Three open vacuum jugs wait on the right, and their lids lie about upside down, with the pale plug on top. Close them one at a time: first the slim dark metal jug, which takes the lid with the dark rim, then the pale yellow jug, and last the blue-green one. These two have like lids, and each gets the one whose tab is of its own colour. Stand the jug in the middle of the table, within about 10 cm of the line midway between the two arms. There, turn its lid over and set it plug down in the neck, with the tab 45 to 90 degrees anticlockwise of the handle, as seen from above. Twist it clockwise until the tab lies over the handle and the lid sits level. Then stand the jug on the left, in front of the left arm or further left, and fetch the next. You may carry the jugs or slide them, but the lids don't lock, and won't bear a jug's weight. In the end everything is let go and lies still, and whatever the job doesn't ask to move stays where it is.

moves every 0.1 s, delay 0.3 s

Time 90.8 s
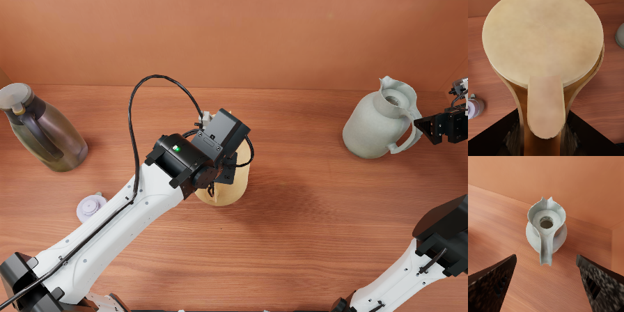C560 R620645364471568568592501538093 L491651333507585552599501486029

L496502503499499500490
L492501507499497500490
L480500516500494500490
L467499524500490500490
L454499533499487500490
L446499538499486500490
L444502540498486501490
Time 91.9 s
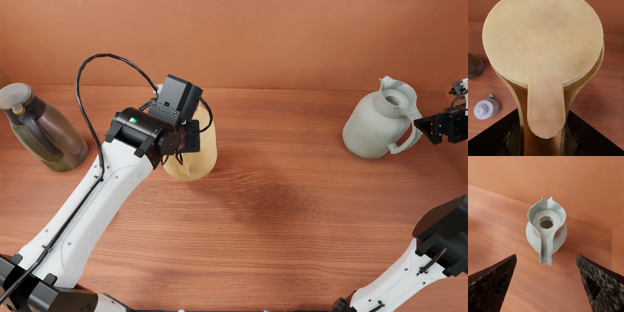C560 R620645364471568568592501538093 L465645350494582556599500511029

L445515534495493498490
L446516532495494498490
L447517531495495498490
L454519527495497497490
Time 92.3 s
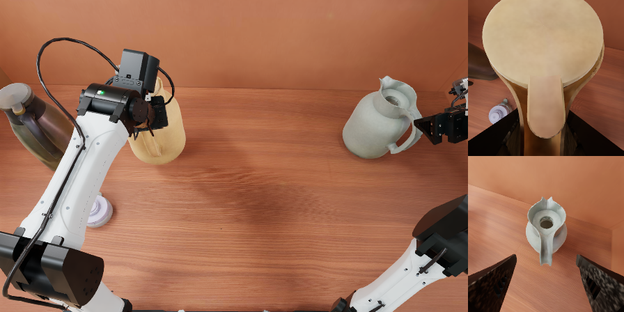C560 R620645364471568568592501538093 L444646362484583553597502526029

L460521523496498497490
L475525516496500496490
L487527512496502495490
L499529509497503495490
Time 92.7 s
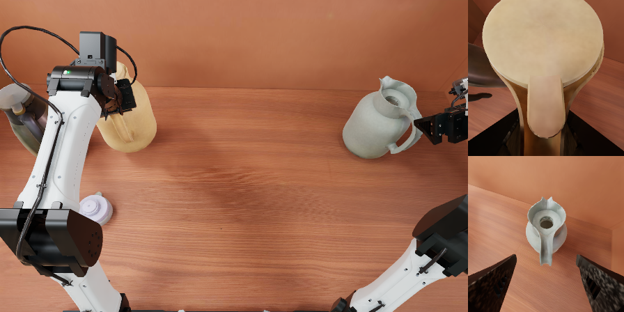C560 R620645364471568568592501538093 L424647371477583551593504536029

L506532508498504495490
L508535503496504495490
L508539496493503494490
L508536493493503495490
